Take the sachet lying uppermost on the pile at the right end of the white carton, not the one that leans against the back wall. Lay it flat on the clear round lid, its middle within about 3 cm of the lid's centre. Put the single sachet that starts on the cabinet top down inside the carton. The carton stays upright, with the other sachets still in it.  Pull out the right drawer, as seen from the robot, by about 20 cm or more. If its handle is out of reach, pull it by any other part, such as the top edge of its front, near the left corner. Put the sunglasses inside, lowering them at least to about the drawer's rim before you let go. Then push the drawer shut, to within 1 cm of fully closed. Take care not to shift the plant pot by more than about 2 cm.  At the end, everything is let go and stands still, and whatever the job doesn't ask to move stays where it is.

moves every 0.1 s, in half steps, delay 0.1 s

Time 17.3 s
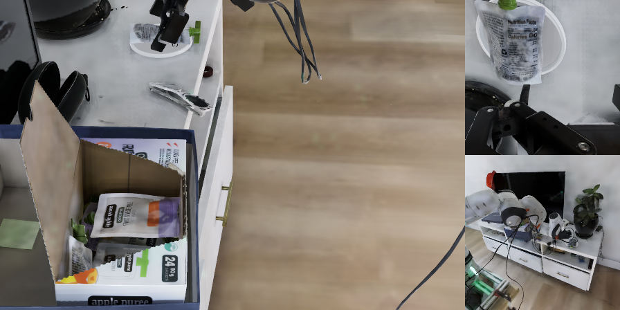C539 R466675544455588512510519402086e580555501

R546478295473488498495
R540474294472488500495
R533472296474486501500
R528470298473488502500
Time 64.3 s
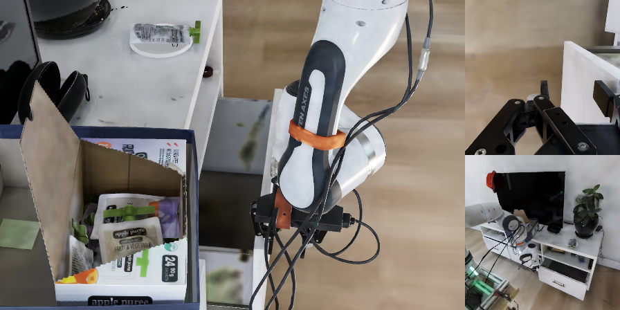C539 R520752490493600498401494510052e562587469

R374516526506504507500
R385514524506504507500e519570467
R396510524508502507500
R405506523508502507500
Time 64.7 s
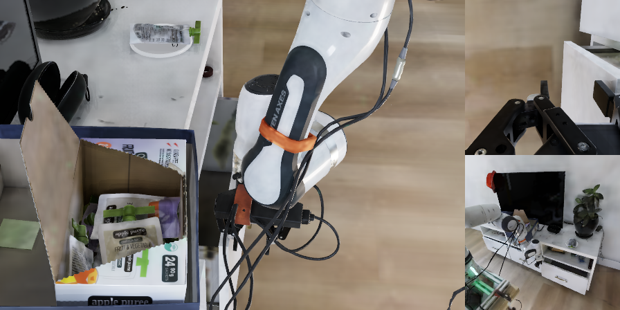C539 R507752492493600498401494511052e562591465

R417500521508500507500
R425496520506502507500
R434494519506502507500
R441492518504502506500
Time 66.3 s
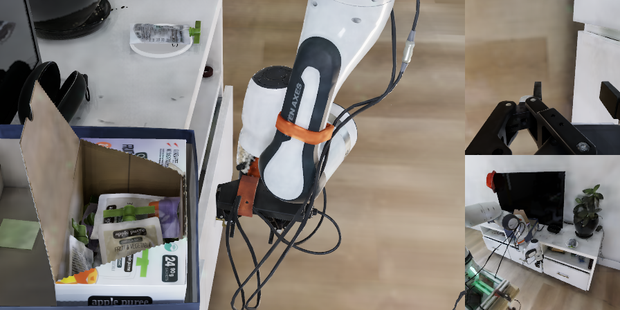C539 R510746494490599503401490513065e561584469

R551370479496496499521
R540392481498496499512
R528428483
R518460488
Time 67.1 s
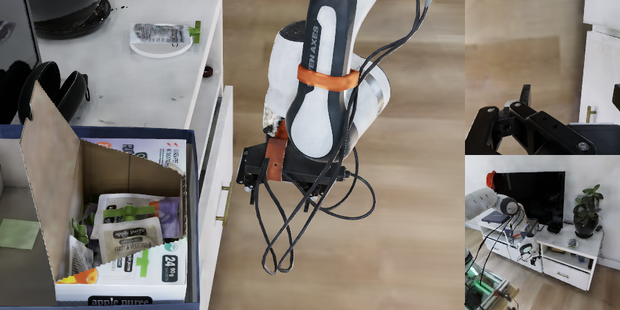C539 R520727491492600502401492512086e559562472

R490498503
R493498502
R495500502
hold
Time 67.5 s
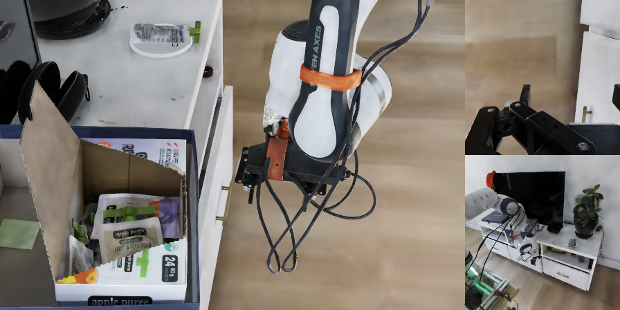C539 R519727492491600502401490511086e559562473

hold
hold
hold
hold
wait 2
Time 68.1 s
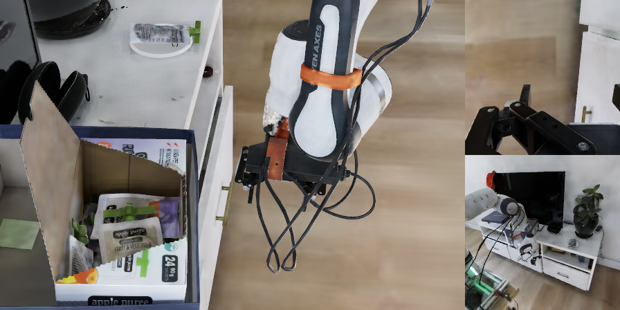C539 R519727492490600502401490511086e559562473

hold
hold
hold
hold
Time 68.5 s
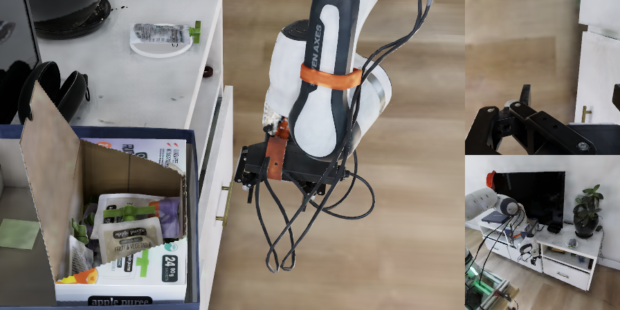C539 R519727492490599502401490512086e559562473

hold
hold
hold
hold
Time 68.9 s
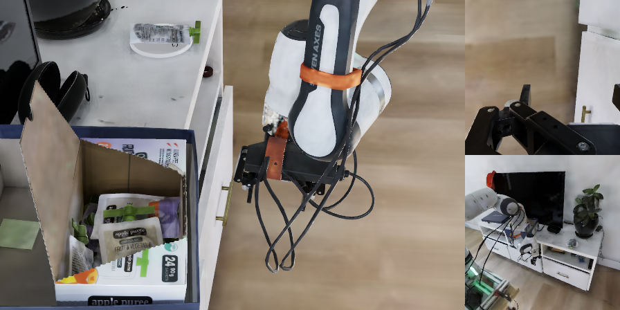C539 R518727492490599502401490512086e559562473

hold
hold
hold
hold
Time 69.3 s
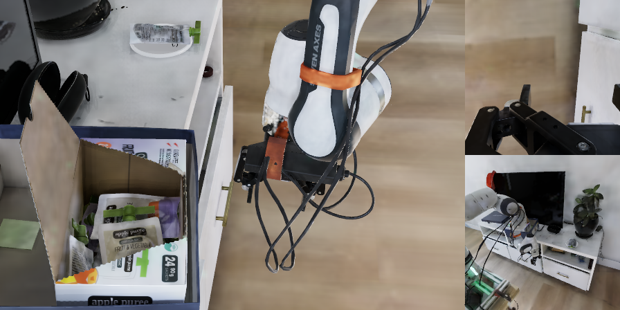C539 R518727492490599502401490512086e559562473

done
